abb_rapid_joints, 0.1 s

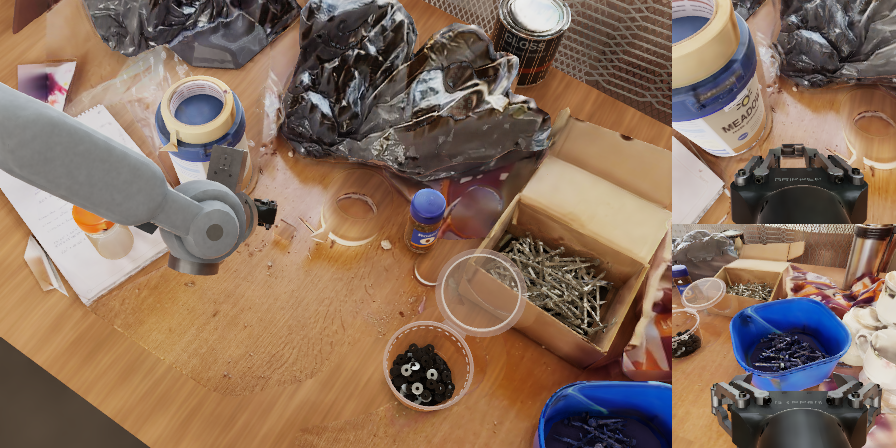R joints -121 74 72 135 20 -33 -37, 292 -353 138, 77 19 -60, 24 -97 0, 102. L joints 146 38 -66 -113 -139 -19 -51, 489 303 51, 53 21 -82, 35 -94 -1, 30. Camera 122 -78 953, 39 26 -88, 55 -84 0
T_ROB_R: MoveAbsJ [-121.1,73.7,71.9,134.5,19.5,-33.3,-37.3], vmax, fine, tool0;
T_ROB_R: g_MoveTo 101.8;
T_ROB_L: MoveAbsJ [145.6,38.1,-65.8,-113.3,-138.7,-19.3,-50.7], vmax, fine, tool0;
T_ROB_L: g_MoveTo 29.9;

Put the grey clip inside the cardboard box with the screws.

T_ROB_L: MoveAbsJ [143.8,40.7,-67.6,-114.3,-139.5,-16.7,-51.2], vmax, fine, tool0;
T_ROB_L: g_MoveTo 0.0;
